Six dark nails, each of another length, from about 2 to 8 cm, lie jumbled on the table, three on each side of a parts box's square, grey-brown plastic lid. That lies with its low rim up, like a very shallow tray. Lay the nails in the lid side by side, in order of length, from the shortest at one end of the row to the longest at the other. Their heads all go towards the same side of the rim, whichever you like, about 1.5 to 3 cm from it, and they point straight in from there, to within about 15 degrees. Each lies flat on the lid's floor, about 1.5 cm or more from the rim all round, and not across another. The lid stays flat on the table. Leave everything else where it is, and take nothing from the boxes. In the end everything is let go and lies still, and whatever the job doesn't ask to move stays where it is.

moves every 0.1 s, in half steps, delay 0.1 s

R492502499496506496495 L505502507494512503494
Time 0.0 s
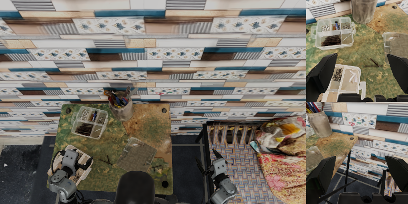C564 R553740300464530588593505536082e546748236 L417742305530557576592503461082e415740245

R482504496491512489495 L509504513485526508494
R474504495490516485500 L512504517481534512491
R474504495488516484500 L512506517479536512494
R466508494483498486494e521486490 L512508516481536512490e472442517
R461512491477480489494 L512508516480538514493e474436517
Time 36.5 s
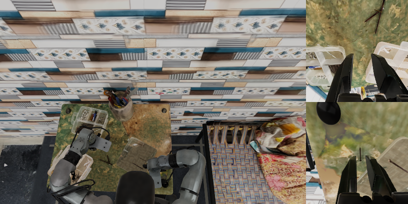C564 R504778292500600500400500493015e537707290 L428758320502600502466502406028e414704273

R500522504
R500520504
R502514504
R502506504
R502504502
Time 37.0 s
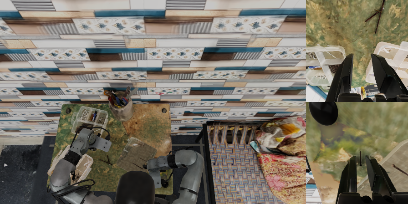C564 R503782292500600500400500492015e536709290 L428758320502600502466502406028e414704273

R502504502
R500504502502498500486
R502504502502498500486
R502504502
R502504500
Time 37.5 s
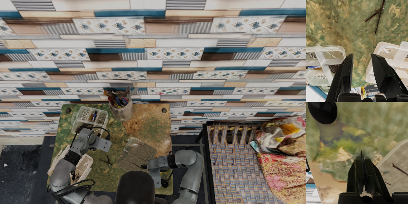C564 R503782292499600500400499491000e536709290 L428758320502600502466502406028e414704273

R502504500
R502504500
R502492500
R502478500
R502464500
R498456498
R496468498
R496484496
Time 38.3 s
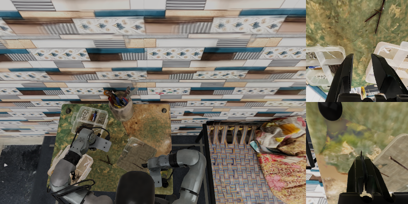C564 R504776293500600501400500492000e538705290 L428758320502600502466502406028e414704273

R496494498
R498496500
R498496502
R498496502
hold
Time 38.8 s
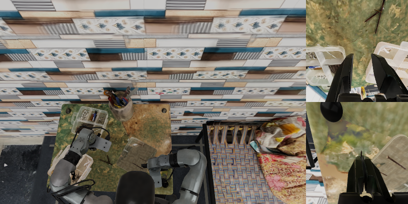C564 R504775293499600501400500491000e538705290 L428758320502600502466502406028e414704273

hold
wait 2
R500500500500546500500
R500500500500594500500
R500500500500626500500
R502498504500634498500
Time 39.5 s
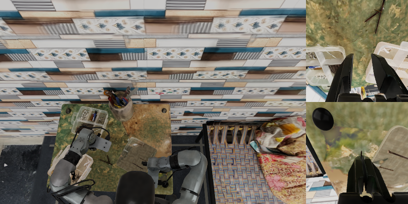C564 R503775291499600501403499524000e539707290 L428758320502600502466502406028e414704273

R497500512500602498500e490550497
R493502523502572498500e486542498
R484500536504552500500
R479498546504548500500
R477500542502546500500
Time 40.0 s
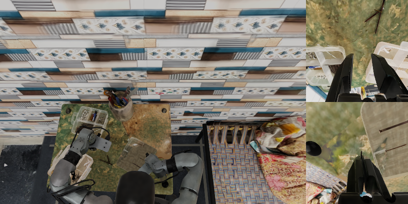C564 R500776292501600501437500578001e536716289 L428758320502600502466502406028e414704273

R477502540500546500500
R482500536500546500500
R484500534500546500500
R486502531500546500500
R487504529502546500500
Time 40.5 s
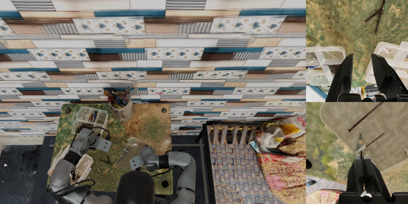C564 R494776298501600500466501594001e529719290 L428758320502600502466502406028e414704273

R489506527502548500500
R491506525502546498500
R496504518502530498500
R496506514502530498500
R497508512502534500500
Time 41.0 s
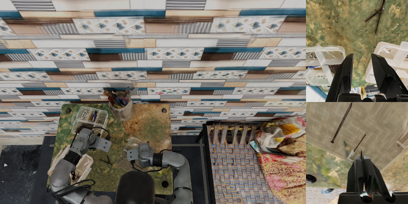C564 R491776302502600500495501600001e522722290 L428758320502600502466502406028e414704273

R495508509500528500500
R499506512502532500500
R499506512502536498500
R499506510502542498500
R501506512502544498500
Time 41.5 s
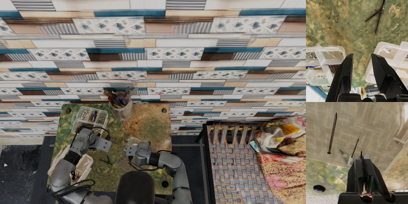C564 R488778303501600498519501598001e518724288 L428758320502600502466502406028e414704273

R503504510502546498500
R503504510502546496500
R506502503500530496500
R501502490498514500500e501484508
R499502488
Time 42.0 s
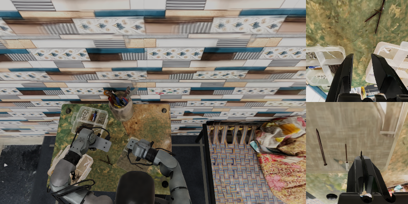C564 R487779306502600499547500589001e514723288 L428758320502600502466502406028e414704273

hold
hold
hold
hold
hold
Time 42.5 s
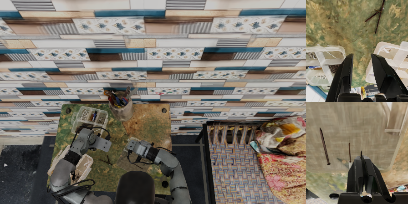C564 R487779305502600499547500588001e515723289 L428758320502600502466502406028e414704273

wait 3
R500504500
R502508500
R502512500500498500500
R502514500
R502512500
R502510498
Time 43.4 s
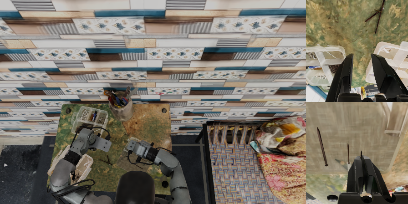C564 R487780305502600500546499589001e515723288 L428758320502600502466502406028e414704273

R502508498500500500514
R500506498500500500509e502494502
R500502500500500500505e500492504
R498502496
R502504498
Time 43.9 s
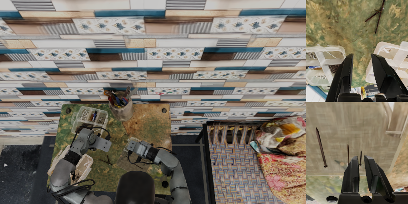C564 R487781305502600500545499589010e515722289 L428758320502600502466502406028e414704273

hold
hold
R500486500
R500472500
R513448493
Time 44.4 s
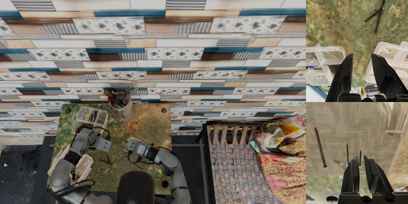C564 R487780305502600500546499589010e515721289 L428758320502600502466502406028e414704273

R522434486
R515452478
R524476463492496503500 L504504496500510500481
R545488459496498502500 L507510493500522500481
R563486457 L509514489500530500491
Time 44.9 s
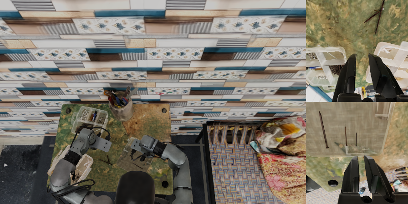C564 R494771304504600501547497588010e523714292 L428758320502600502463503407015e414704273

R533490461496496504500 L503512490500520502500e500492498
R534492466496494504500 L506518487500522502500e500492498
R548496465498496504500e562480485 L510524481498526502500
R558498464e569476480 L511530475496528500500
R553490460498496504526 L513528477498532500500
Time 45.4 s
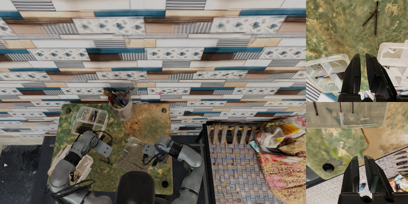C564 R508769298504600501548497588010e539712289 L431761318503600503446504416009e413703272

R551482458496496504526 L515530476498538502500
R540482468496498504514 L512524479498530502500
R535480472 L510524479498532502500
R543478473e544462465 L514528480498538500500
R553476474e547454457 L515530476496546502500
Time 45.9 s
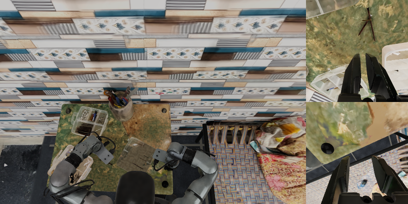C564 R520766291502600498548500588035e551708283 L435765314503600502428504431009e413704272

R545480473 L517530476496548502500
R535488474 L515528476498548502500
R532488482 L513528475498546502500
R524488487 L511526477498548502500
R521490490e513474475 L511526477496548502500
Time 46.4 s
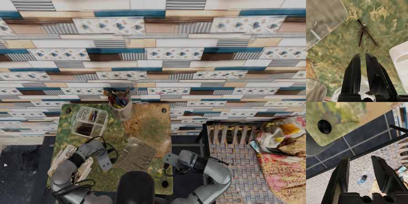C564 R530762285502600498547501588035e559701274 L439770310503600502409504459009e414706273

R513494493e506474483 L508524479496548502500
R511498493 L506522481496546502500
R505504491 L506520481496546502500e503518506
R502502496 L504520480496546502500e504518504
L505508493500530500500
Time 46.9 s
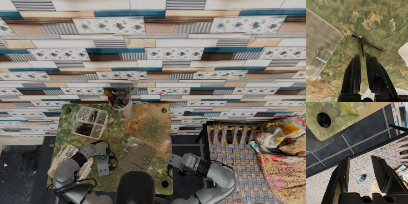C564 R533761284502600498546501589035e561697271 L442775305502600498400502494009e415708275

L506502499502530500500
L507508495500536500500
L507510493500544500500
Re496486500 L503508494500546500500
Re496484500 L501506494500546500500
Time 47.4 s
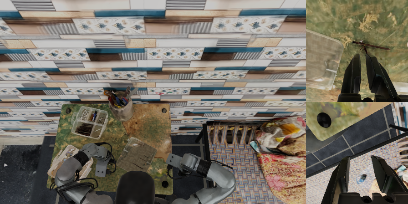C564 R533761284502600499546500589035e561697271 L444776304503600498402503521009e416709277

L503506494498548500500
R501504494 L502504496500548502500
L500502498500548502500
R500498504 L498500498500530502500
L498500500500514502500
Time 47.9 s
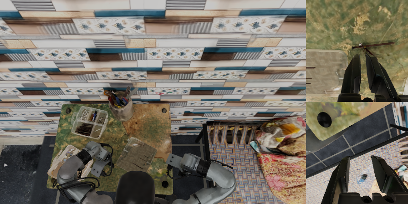C564 R533761284502600498547501588035e561695271 L444777302502600497415503552009e417710278

hold
hold
hold
hold
hold
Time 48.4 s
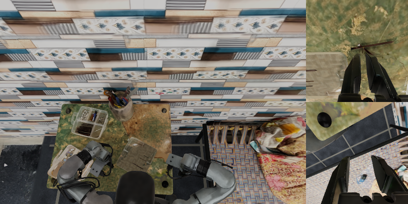C564 R533761284502600498546501589035e560695271 L444777302501600497417503555009e417710279

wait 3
L498504500500502500500
L496508500
L496512500500504500500
L496514498
L496514500
L496514500
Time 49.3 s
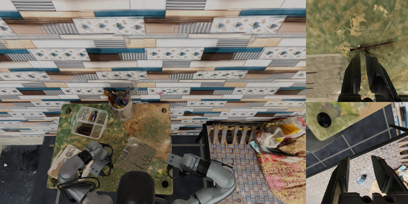C564 R533761284502600498546501589035e560695271 L444779302501600497418503557009e417711279

L498514498
L496512498
L496512498
L496512498
L496512496
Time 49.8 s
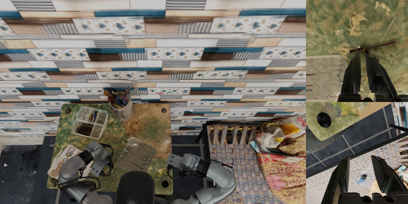C564 R533761284502600498546501589035e560695271 L444781302502600498418503558009e418712279

L494512495
L494512495
L495512493
L493510493
L493510493
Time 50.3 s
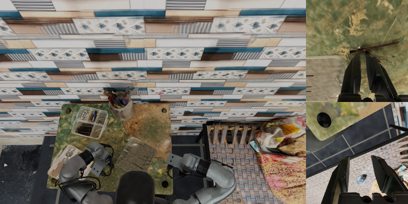C564 R533761284502600498546501589035e560695271 L444782303502600498418503558009e418712279

L493508491
L493508491
L493508491
L493508491
L500500500500500500500
hold
L500500498
L500498498
L498496498
L498496500
L498498500
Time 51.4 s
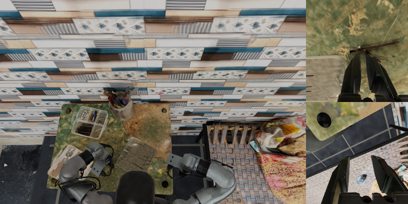C564 R533761284502600498546501589035e560695271 L444782303502600498419503558009e418712279

L498500500498500504500
L496500500
L496500500
L496498500498498500491
L498498500500500500491
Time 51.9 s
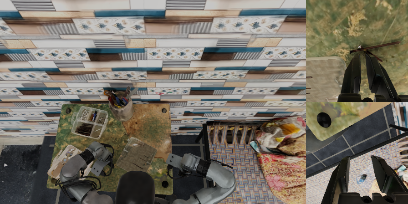C564 R533761284502600498546501589035e560695271 L444782303501600497419502558005e418713280

hold
hold
hold
L498486502
L500476502
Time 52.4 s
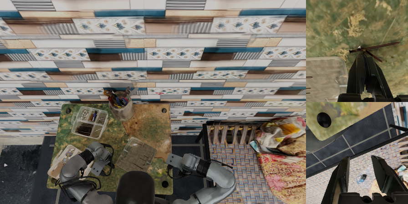C564 R533761284502600498546501589035e560695271 L444782303501600497419502558001e418712280

L500464498
L504458496
L504470496
L506486499
L506496501
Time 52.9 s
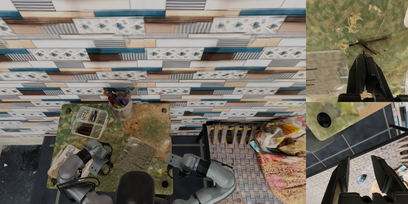C564 R533761284502600498546501589035e560695271 L443775303500600497419502558001e417709279

L506496503
L506496503
L506496503
L504498502
hold
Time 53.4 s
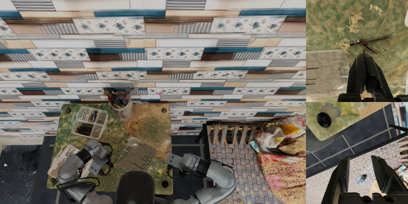C564 R533761284502600498546501589035e560695271 L443775303501600497419502558001e418709279

hold
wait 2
L520502504502484498500
L539504509506468497500
L565506511507458493500
L574508508505456494500
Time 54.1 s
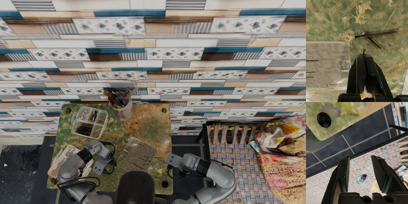C564 R533761284502600498546501589035e560695271 L448775305502600502413501549001e418709280

L560508505502468496500
L558506505502466498500
L563506509504460498500
L548504503502470498500
L544502505504468500500
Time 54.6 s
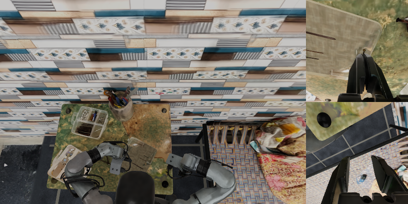C564 R533761284502600498546501589035e560695271 L463775308505600507403503525001e423713284

L553502510508464501500
L567502512510456499500
L565498515510452499500
L558496517510450499500
L554496516512450499500
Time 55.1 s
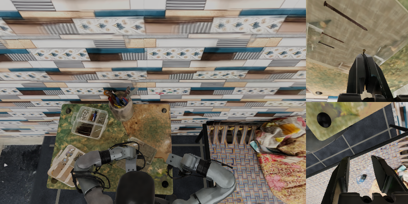C564 R533761284502600498546501589035e560695271 L476776311501599514400502497001e431718289

L547496515512450501500
L545496515512452503500
L538498518514452504500
L532498518514452504500
L517498514510466503500e541492511
